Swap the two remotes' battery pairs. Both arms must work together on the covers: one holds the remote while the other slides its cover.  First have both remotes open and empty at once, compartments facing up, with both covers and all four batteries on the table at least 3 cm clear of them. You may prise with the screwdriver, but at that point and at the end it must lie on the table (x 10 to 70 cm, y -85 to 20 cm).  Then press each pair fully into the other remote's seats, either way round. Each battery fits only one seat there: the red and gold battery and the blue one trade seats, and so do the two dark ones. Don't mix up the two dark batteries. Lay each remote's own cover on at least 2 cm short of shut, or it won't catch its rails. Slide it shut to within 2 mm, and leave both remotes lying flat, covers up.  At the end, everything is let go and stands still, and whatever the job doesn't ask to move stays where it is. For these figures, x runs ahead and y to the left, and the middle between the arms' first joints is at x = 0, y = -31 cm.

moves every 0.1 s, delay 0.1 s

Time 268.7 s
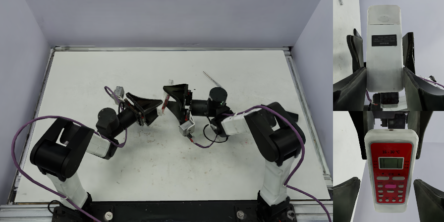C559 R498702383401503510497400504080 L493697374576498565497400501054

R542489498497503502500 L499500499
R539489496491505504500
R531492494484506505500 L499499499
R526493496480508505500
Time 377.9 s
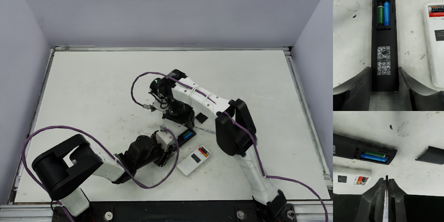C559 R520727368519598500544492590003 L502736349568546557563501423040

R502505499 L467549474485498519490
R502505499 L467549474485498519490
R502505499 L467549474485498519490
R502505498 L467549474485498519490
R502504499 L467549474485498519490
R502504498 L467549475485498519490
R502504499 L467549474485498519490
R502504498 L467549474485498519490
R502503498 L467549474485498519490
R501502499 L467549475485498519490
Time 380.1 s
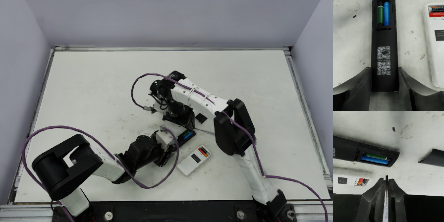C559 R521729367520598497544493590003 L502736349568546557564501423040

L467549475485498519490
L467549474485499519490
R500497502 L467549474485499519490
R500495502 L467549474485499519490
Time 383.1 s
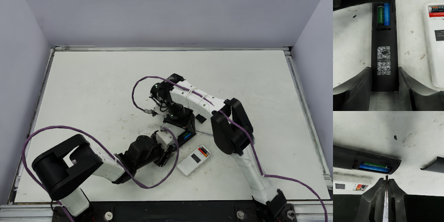C559 R522733367523597495543495590003 L502736349568546557564501423040

R499496500 L467549474485498519490
R499496501 L467549474485498519490
R499496501 L467549474485499519490
R498496501 L467549474485499519490
R498496501 L467549474485499519490
R498497501 L467549474485499519490
R498497502 L467549474485498519490
R498497502 L467549474485499519490
R498497501 L467549474485499519490
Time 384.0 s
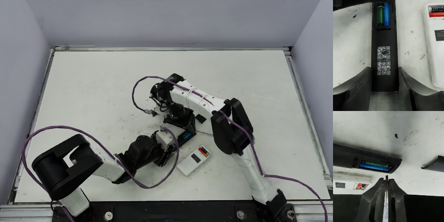C559 R522733367523597495543495590003 L502736349568546557564501423040

R499498500 L467549474485499519490
L467549474485499519490
L467549474485499519490
L467549474485499519490
L467549474485499519490
L467549474485498519490
R500500500 L467549474485499519490
L467549474485499519490
L467549474485499519490
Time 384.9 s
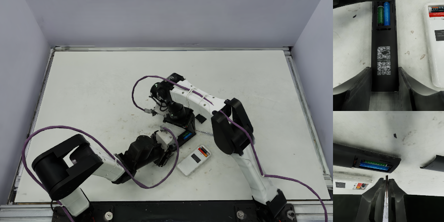C559 R521732367522597495543495590003 L502736349568546557564501423040

L467549474485499519490
R501502500 L467549474485499519490
R501503500 L467549474485498519490
R501503499 L467549474485499519490
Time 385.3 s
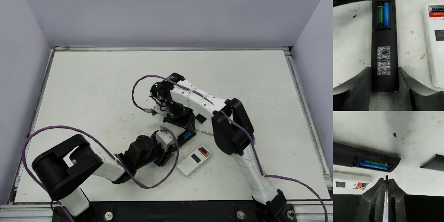C559 R521732367522597495543495590003 L502736349568546557564501423040

L467549474485499519490
L467549474485499519490
L467549474485499519490
L467549474485499519490
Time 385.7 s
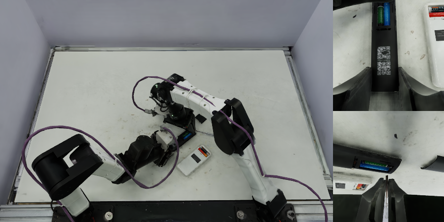C559 R522733367522597495543495590003 L502736349568546557564501423040

L467549474485499519490
L467549474485499519490
L467549474485499519490
L467549474485499519490
R502500501 L467549474485498519490
R503500503499501499498 L467549474485499519490
R504500504 L467549474485499519490
R506500505499502500498 L467549474485499519490
R507500506499503500498 L467549474485498519490
R508500506499503500498 L467549474485498519490
R506500505 L467549475485498519490
R504500504 L467549474485499519490
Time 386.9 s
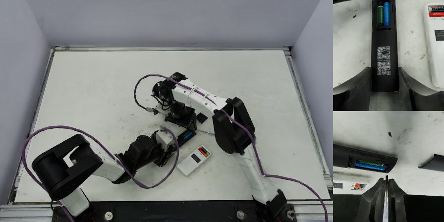C559 R523733368522597494545495589003 L502736349568546557564501423040

R503500502 L467549474485499519490
R502500502 L467549474485499519490
R502499502 L467549474485499519490
R502500502 L467549474485499519490
R502500502 L467549474485499519490
R502500502 L467549474485499519490
R501500502 L467549474485499519490
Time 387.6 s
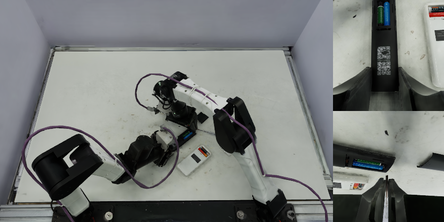C559 R524733368522597494546495589003 L502736349568546557564501423040

L467549474485499519490
L467549474485499519490
R500503499 L467549474485499519490
R500503499 L467549474485498519490
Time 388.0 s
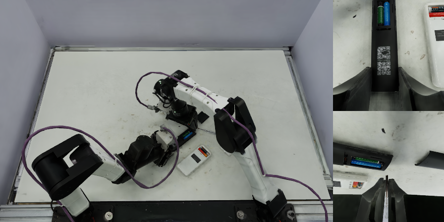C559 R524732369521597494546495589003 L502736349568546557564501423040

R500503499 L467549474485499519490
R500504499 L467549474485499519490
R500504500 L467549474485499519490
R500504500 L467549474485499519490
R500503500 L467549474485499519490
R500503500 L467549474485499519490
L467549474485499519490
L467549474485499519490
L467549474485499519490
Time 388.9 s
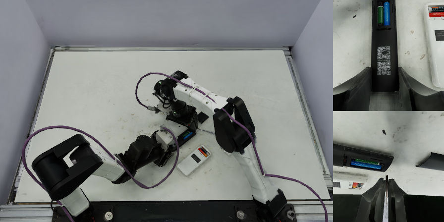C559 R524733369522597494546495589003 L502736349568546557564501423040

L467549474485499519490
R498493499501500500498 L467549474485499519490
R496485499502499501498 L467549474485499519490
R494485498503498502498 L467549474485499519490
R492487496503498502498 L467549474485499519490
R492488495503497503498 L467549474485499519490
R492488495503497502498 L467549474485499519490
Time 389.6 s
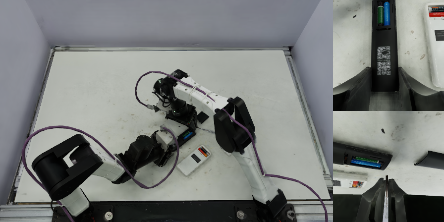C559 R523731369521598495546495589003 L502736349568546557564501423040

R493488496503498502498 L467549474485499519490
R495488497503499502498 L467549474485499519490
R496488498503499502498 L467549474485499519490
R497488499503499503498 L467549474485498519490
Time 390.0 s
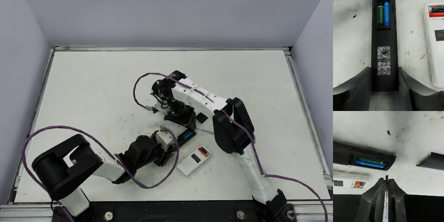C559 R522731368521598495544495589003 L502736349568546557564501423040

R497488499503499502498 L467549474485499519490
R497488499503499502498 L467549474485499519490
R497490498503499502498 L467549474485499519490
R499495499 L467549474485499519490
L467549474485499519490
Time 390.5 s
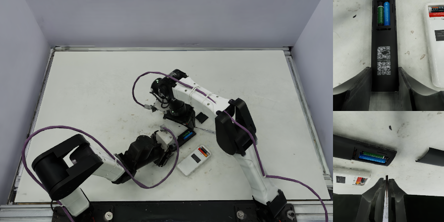C559 R521727368519598498543493590003 L502736349568546557564501423040

R502504501 L467549474485498519490
R502505501 L467549474485499519490
R502505501 L467549474485499519490
R501504501 L467549474485499519490
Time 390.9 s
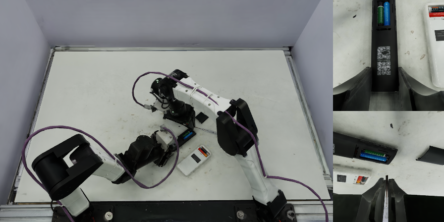C559 R521728368518598499543493590003 L502736349568546557564501423040

R501503501 L467549474485499519490
R501503500 L467549474485498519490
R501503500 L467549474485499519490
R501503500 L467549474485499519490
R501503500 L467549474485499519490
R501503500 L467549474485499519490
R501503500 L467549474485499519490
R501502500 L467549474485498519490
R501502500 L467549474485499519490
R501502500 L467549474485499519490
R501502500 L467549474485499519490
R501506499498500499498 L467549474485499519490
R501508499498500498498 L467549474485499519490
R501510498498500498498 L467549474485499519490
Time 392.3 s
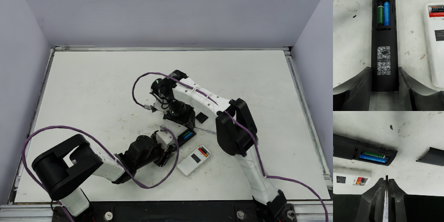C559 R521729368519598498543493590003 L502736349568546557564501423040

R501508498498500498498 L467549474485499519490
R501507499498500498498 L467549474485499519490
R501507499 L467549474485499519490
R501505499 L467549474485499519490
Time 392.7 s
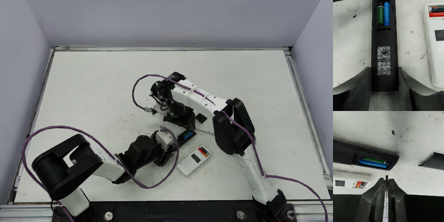C559 R522732367521598496543494590003 L502736349568546557564501423040

L467549474485499519490
L467549474485499519490
L467549474485499519490
L467549474485498519490
L467549474485498519490
L467549474485498519490
L467549474485499519490
L467549475485499519490
L467549474485499519490
L467549474485499519490
R500500500499501500498 L467549474485499519490
R500501500 L467549474485499519490
L467549474485499519490
L467549474485499519490
L467549474485499519490
L467549474485499519490
L467549474485499519490
L467549474485499519490
L467549474485499519490
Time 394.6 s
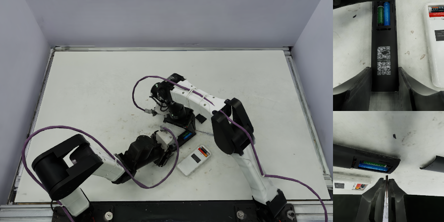C559 R522733367522597495543495590003 L502736349568546557564501423040

L467549474485499519490
L467549474485499519490
L467549474485499519490
L467549474485498519490
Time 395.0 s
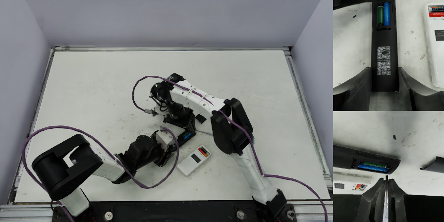C559 R522733367523597494543495590003 L502736349568546557564501423040

L467549474485499519490
L467549474485499519490
R501500501 L467549474485499519490
R503500502 L467549474485499519490
R504500504500502500498 L467549474485499519490
R506500505 L467549474485499519490
R507500506 L467549474485499519490
R508500505500503500498 L467549474485499519490
R505500503 L467549474485499519490
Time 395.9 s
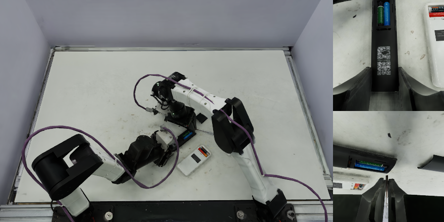C559 R523733368522597494545495589003 L502736349568546557564501423040

R503500502 L467549474485499519490
R502500501 L467549474485499519490
L467549474485499519490
L467549474485499519490
L467549474485499519490
L467549474485499519490
L467549474485499519490
L467549474485498519490
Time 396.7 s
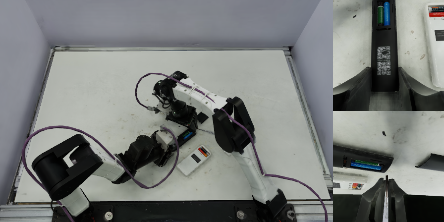C559 R524733369522597494546495589003 L502736349568546557564501423040

L467549474485499519490
L467549474485499519490
L467549474485499519490
R498493499501499500498 L467549474485499519490
R496485498502498501498 L467549474485499519490
R493484498502498502498 L467549474485499519490
R490485497503497503498 L467549474485499519490
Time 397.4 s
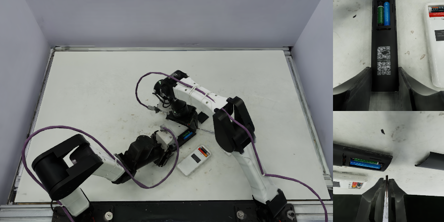C559 R524732369522597494546495589003 L502736349568546557564501423040

R489486497504497504498 L467549474485499519490
R489488496504497503498 L467549474485499519490
R489488496504497503498 L467549474485499519490
R491488497504497503498 L467549474485499519490
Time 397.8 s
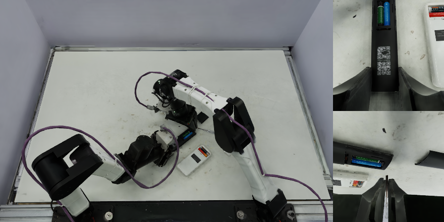C559 R523731368522597494545495589003 L502736349568546557564501423040

R492488498504498504498 L467549474485499519490
R493488499504498504498 L467549474485499519490
R493488499504498504498 L467549474485499519490
R494489499503498503498 L467549474485499519490
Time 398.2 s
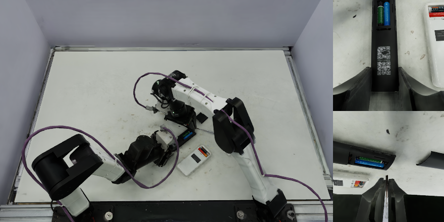C559 R522731368521598495545494589003 L502736349568546557564501423040

R496492499502499502498 L467549474485499519490
R499498499 L467549474485499519490
R501503500 L467549474485498519490
R501503500 L467549474485499519490
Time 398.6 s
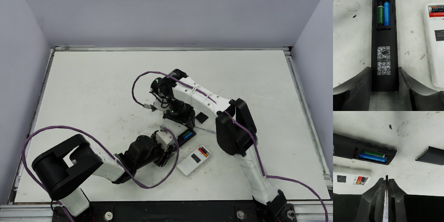C559 R521728368519598498544493590003 L502736349568546557564501423040

R501503500 L467549474485499519490
R501502500 L467549474485499519490
R501502500 L467549474485499519490
R501502500 L467549474485499519490
R501502500 L467549474485499519490
R501502500 L467549474485499519490
R501502500 L467549474485499519490
R501502500 L467549474485499519490
R500502500 L467549474485499519490
R500502500 L467549474485499519490
L467549474485499519490
L467549474485499519490
L467549474485499519490
L467549474485499519490
L467549474485499519490
R501505499499500499498 L467549474485499519490
R501508499498500498498 L467549474485499519490
R501511498498500498498 L467549474485499519490
R501511498498500498498 L467549474485499519490
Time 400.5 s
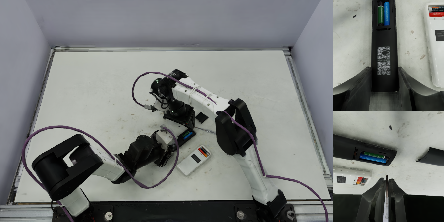C559 R521729368520598497544494590003 L502736349568546557564501423040

R501510498498500498498 L467549474485499519490
R502510499498500498498 L467549474485499519490
R502509499 L467549474485499519490
R501508499 L467549474485499519490
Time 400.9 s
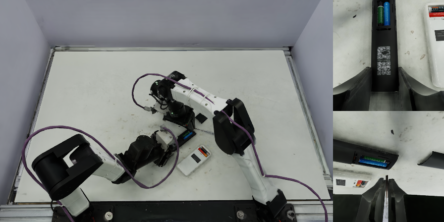C559 R521731367521598496544494590003 L502736349568546557564501423040

R501504499 L467549474485499519490
R500503499 L467549474485499519490
R501503500 L467549474485499519490
R501503500 L467549474485499519490
R501503500 L467549474485499519490
R500502499 L467549474485498519490
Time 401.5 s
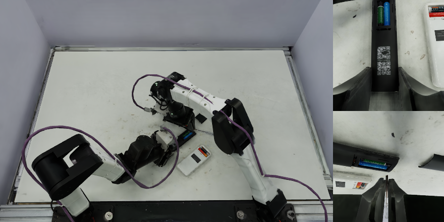C559 R521732367522598495544495590003 L502736349568546557564501423040

L467549474485499519490
L467549474485499519490
L467549474485499519490
L467549474485499519490
L467549474485499519490
L467549474485499519490
R501501500 L467549474485499519490
R501502500499500499498 L467549474485499519490
L467549474485499519490
L467549474485499519490
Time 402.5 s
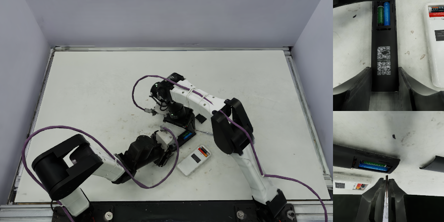C559 R522733367523597494544495590003 L502736349568546557564501423040

R499498500 L467549474485499519490
R499496501 L467549474485499519490
R499495501 L467549474485499519490
R499495501 L467549474485499519490
R499495501 L467549474485499519490
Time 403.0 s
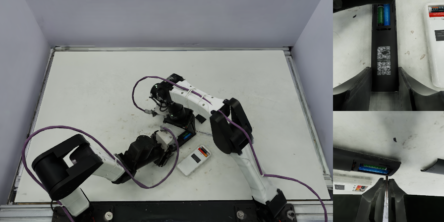C559 R522734367523597494544495590003 L502736349568546557564501423040

R499496501 L467549474485499519490
R500498500 L467549474485499519490
L467549474485499519490
L467549474485499519490
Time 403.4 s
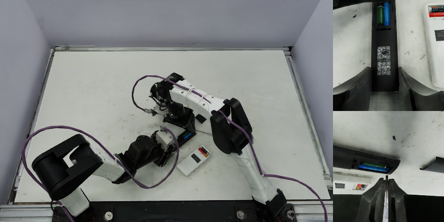C559 R522733367523597494544495590003 L502736349568546557564501423040

L467549474485499519490
R502499501 L467549474485499519490
R503499503500501500498 L467549474485499519490
R505499504 L467549474485499519490
R505499504501502500498 L467549474485498519490
R507500505 L467549474485499519490
R508500506501503500498 L467549474485499519490
R507500506 L467549474485499519490
R506500505 L467549474485499519490
R504500503 L467549474485499519490
R503500502 L467549474485498519490
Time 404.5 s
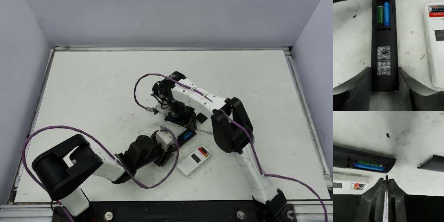C559 R523733368523597493545495589003 L502736349568546557564501423040

R503500502 L467549474485499519490
R503500502 L467549474485499519490
R503500502 L467549474485499519490
R503500502 L467549474485499519490
R502500502 L467549474485499519490
L467549474485499519490
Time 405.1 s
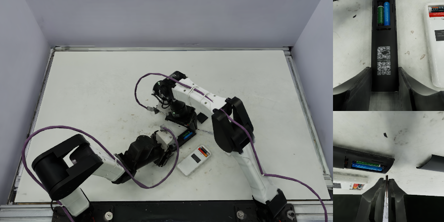C559 R524733368523597493546495589003 L502736349568546557564500423040

L467549474485499519490
L467549474485499519490
R500498500 L467549474485499519490
R500498500 L467549474485499519490
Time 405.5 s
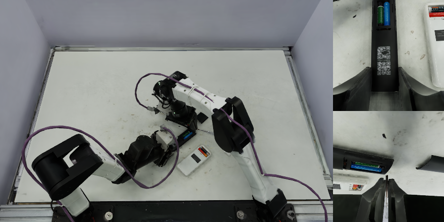C559 R524734369523597493546495589003 L502736349568546557564500423040

R500498500 L467549474485499519490
R500497501 L467549474485499519490
R499497501 L467549474485499519490
R499497501 L467549474485499519490
R499497500 L467549474485499519490
R499497500 L467549474485499519490
R499497500 L467549474485499519490
R499498500 L467549474485499519490
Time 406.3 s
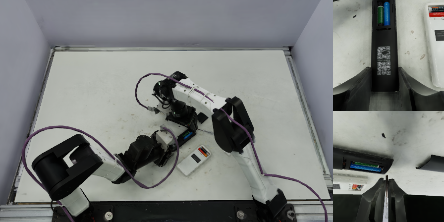C559 R524733369523597494546495589003 L502736349568546557564500423040

L467549474485499519490
L467549474485499519490
L467549474485499519490
R497492499500499501498 L467549474485499519490
R496485498501498502498 L467549474485499519490
R493484498502498502498 L467549474485499519490
R492485497503497503498 L467549474485499519490
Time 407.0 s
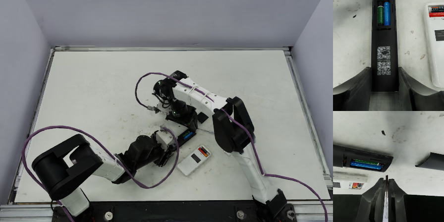C559 R524731369522597494546494588003 L502736349568546557564500423040

R489489496503497504498 L467549474485499519490
R490494496502497503498 L467549474485499519490
R493499496 L467549474485499519490
R496504497 L467549474485499519490
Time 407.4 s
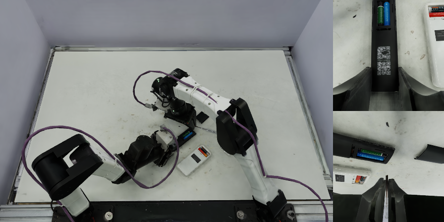C559 R521727368519598499545493589003 L502736349568546557564500423040

R498506498 L467549474485499519490
R498506498 L467549474485499519490
R498506498 L467549474485499519490
R498505498 L467549474485499519490
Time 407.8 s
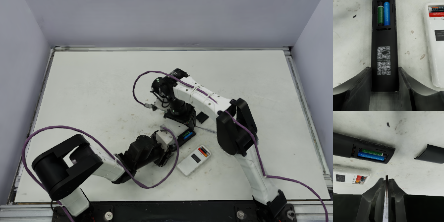C559 R521727368519598499545493589003 L502736349568546557564500423040

R498504498 L467549474485499519490
R498503498 L467549474485499519490
R498502499 L467549474485499519490
R499502499 L467549474485499519490
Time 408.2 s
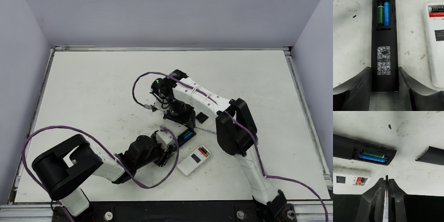C559 R521728368519598499544493589003 L502736349568546557564500423040

L467549474485499519490
L467549474485499519490
L467549474485499519490
R500504499498500499498 L467549474485499519490
R501507499 L467549474485499519490
R501510499497500498498 L467549474485499519490
R502511498497500497498 L467549474485499519490
R502514498497500497498 L467549474485499519490
R503516498496500496498 L467549474485499519490
R503516498496500496498 L467549474485499519490
R502516498496500496498 L467549474485499519490
R502513498497500497498 L467549474485499519490
R502510498497500498498 L467549474485499519490
